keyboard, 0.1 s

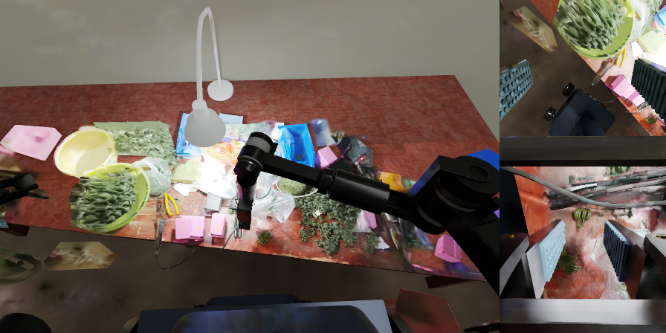R -8 851 314, 0 100 5, 17 -5 98, 37. L -479 527 214, -2 96 29, 74 -18 65, 84. Camera 946, 0 85 52, 100 0 0

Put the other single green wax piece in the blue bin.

R> d1 r1 w1 z2
